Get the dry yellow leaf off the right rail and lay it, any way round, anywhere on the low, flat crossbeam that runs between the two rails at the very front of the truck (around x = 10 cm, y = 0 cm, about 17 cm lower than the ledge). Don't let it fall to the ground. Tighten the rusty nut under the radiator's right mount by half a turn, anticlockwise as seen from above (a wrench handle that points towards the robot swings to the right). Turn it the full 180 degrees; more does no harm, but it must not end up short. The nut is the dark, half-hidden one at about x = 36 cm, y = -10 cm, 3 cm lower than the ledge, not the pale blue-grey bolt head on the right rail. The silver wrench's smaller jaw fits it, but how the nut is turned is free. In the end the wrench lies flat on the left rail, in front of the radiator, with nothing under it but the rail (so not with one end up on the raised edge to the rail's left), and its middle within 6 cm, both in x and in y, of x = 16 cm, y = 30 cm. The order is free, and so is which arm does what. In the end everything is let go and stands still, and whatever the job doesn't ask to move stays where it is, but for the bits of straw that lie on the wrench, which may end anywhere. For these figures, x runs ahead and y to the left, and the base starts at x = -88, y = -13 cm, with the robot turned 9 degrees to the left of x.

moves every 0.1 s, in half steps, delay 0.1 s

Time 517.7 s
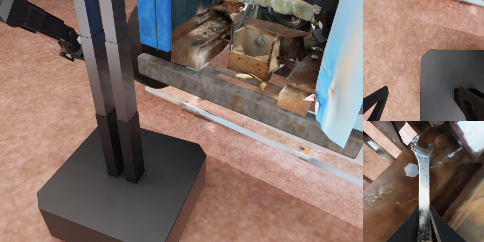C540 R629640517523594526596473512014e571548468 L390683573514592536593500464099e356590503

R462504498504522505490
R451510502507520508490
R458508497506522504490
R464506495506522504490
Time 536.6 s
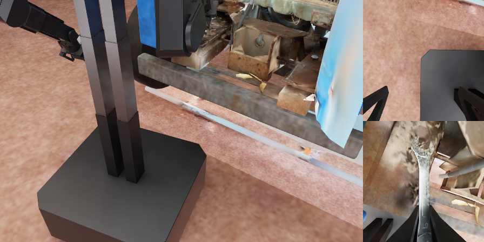C540 R523633557522588543596489473014e503598459 L390683573514592536593500464099e356590503

R472532560506506504490
R481538559504506500490
R481532550503504503490
R484534541
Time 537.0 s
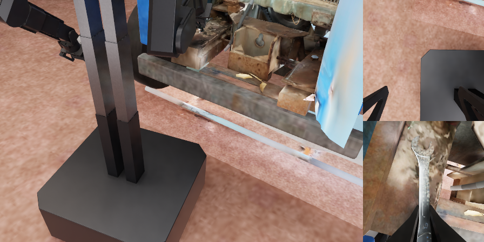C540 R519639568524586545594491467014e497604469 L390683573514592536593500464099e356590503

R494534533502502499490
R494534535
R489524526
R495520519
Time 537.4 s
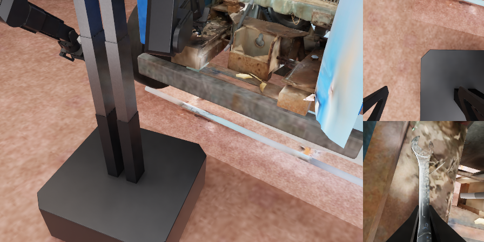C540 R518645574524586545594491466014e495607474 L390683573514592536593500464099e356590503

R498516518
R497516519
R494514517e515504516
R495510515e516504513
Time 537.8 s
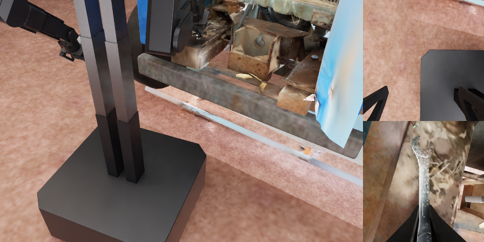C540 R518648575525586545593491465014e495607476 L390683573514592536593500464099e356590503

R495510515
R502514510
R502514510
R501508508
